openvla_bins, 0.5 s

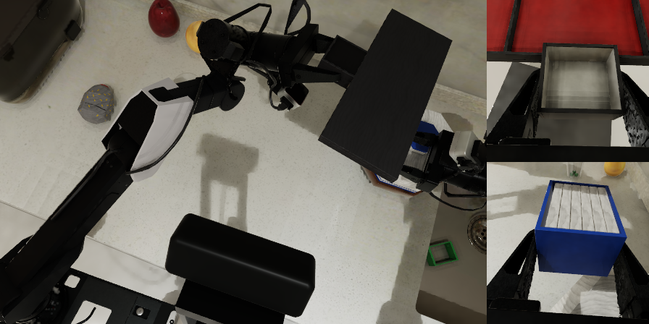R 275 -24 633, -89 -35 30, 43 -86 26, 58. L 144 -146 506, 83 27 -48, 50 -74 44, 58. Camera 781, 1 -28 -96

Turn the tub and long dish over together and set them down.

128 128 128 128 128 128 111 128 128 128 158 138 109 112
